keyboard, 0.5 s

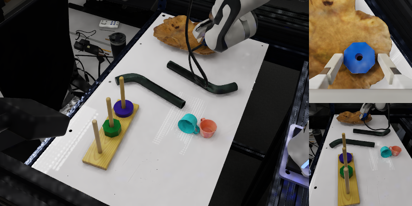R 241 810 1101, -5 86 50, 88 -20 43, 78. Camera 870, 0 75 66, 100 0 0

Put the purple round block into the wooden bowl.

> r42 w1
